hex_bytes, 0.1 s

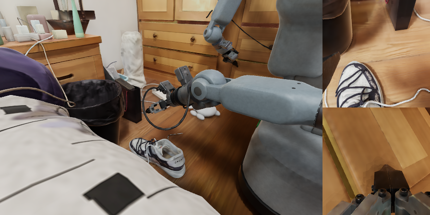R 506 312 1111, 70 68 19, -66 73 -18, 0. L -27 358 628, -56 59 58, 72 0 69, 101. Camera 580, 0 49 87, 100 0 0

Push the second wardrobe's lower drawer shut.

7EC7F3813800800800FFF800800800800800800000
